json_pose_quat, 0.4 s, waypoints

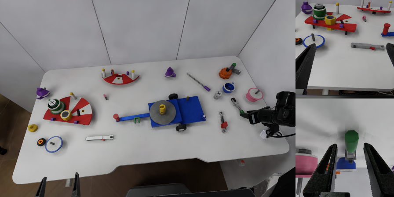R 340 -438 23, 52 15 -84, -26 97 1, 34. L 117 335 140, 100 3 -7, 3 -100 5, 95. Camera 73 61 688, 51 -5 -86, -9 -100 0
{"right": {"position": [0.340, -0.438, 0.023], "rotation": [0.280, -0.123, 0.951, 0.041], "gripper": 0.034}, "left": {"position": [0.117, 0.335, 0.140], "rotation": [0.008, 0.729, 0.030, 0.683], "gripper": 0.095}}

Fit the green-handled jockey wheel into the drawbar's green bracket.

{"right": {"position": [0.344, -0.435, 0.014], "rotation": [0.277, -0.125, 0.952, 0.041], "gripper": 0.033}}
